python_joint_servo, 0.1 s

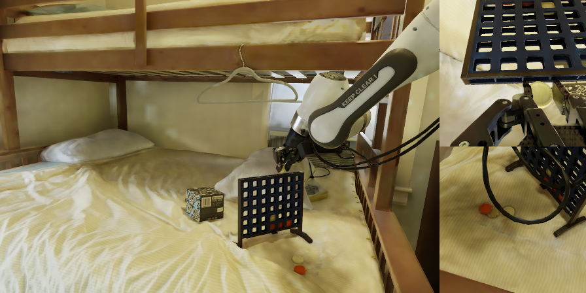R joints -15 13 0 -122 -17 166 22, 675 -175 335, 49 -20 -84, 36 93 -1, 30. Camera 189 596 572, 71 -68 -19, -69 -72 4
arm.servo_j([-0.262, 0.229, -0.001, -2.122, -0.292, 2.898, 0.381])
arm.gripper.move(0.030)

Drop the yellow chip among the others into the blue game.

arm.servo_j([-0.257, 0.236, -0.006, -2.118, -0.300, 2.902, 0.390])
arm.gripper.move(0.000)
